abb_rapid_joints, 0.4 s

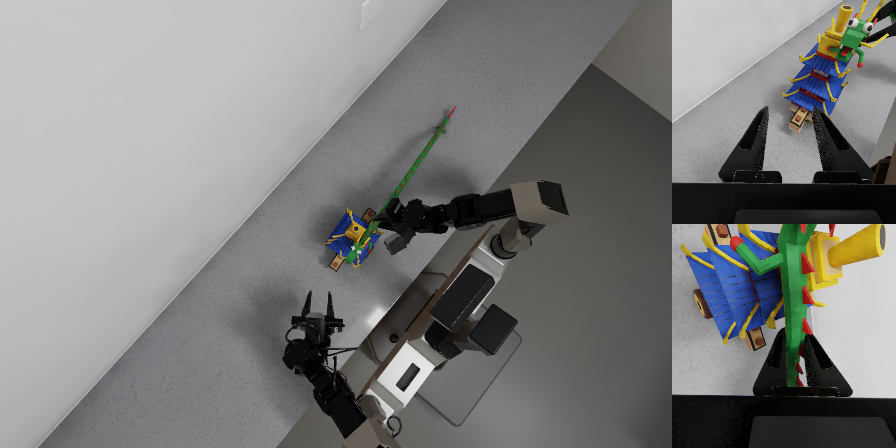R joints 45 94 -69 8 -15 -53, 338 -72 243, 64 43 -64, 75 -18 63, 18. L joints -10 78 -47 -9 -42 16, 320 180 280, 58 -74 -34, -78 -62 2, 45. Camera 294 142 1303, 11 -12 -99, -75 -67 0
T_ROB_R: MoveAbsJ [44.5,94.3,-69.3,8.5,-14.7,-53.0], vmax, fine, tool0;
T_ROB_R: g_MoveTo 18.5;
T_ROB_L: MoveAbsJ [-9.6,77.9,-47.3,-9.2,-41.6,15.7], vmax, fine, tool0;
T_ROB_L: g_MoveTo 45.4;

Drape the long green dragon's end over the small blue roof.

T_ROB_R: g_MoveTo 31.0;
T_ROB_L: MoveAbsJ [-12.0,83.5,-45.6,-10.7,-47.0,13.9], vmax, fine, tool0;
T_ROB_L: g_MoveTo 0.0;
